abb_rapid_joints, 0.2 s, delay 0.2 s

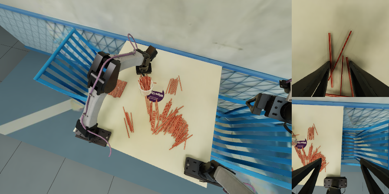R joints -12 75 91 -80 -5 -11, 275 -356 317, 46 -1 -89, 0 -100 1, 90. L joints -20 138 105 -43 -13 -42, 493 168 14, 30 13 -94, 39 -92 0, 44. Camera 40 12 699, 36 11 -93, 29 -96 0
T_ROB_R: MoveAbsJ [-12.3,74.8,91.3,-79.5,-5.2,-11.3], vmax, fine, tool0;
T_ROB_R: g_MoveTo 89.6;
T_ROB_L: MoveAbsJ [-20.3,137.9,104.7,-42.7,-13.4,-41.9], vmax, fine, tool0;
T_ROB_L: g_MoveTo 43.8;

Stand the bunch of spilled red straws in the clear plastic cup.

T_ROB_L: MoveAbsJ [-20.2,138.5,103.2,-42.5,-11.0,-41.3], vmax, fine, tool0;
T_ROB_L: g_MoveTo 33.4;
